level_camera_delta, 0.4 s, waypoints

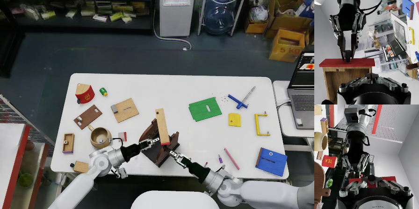R 13 1016 330, -82 -8 57, -4 -98 -20, 18. L 13 1049 394, 92 -13 38, 1 96 29, 4. Camera 1338, -2 89 46, 100 2 0

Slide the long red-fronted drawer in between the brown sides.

R500501500500500500511 L500500500500500500496
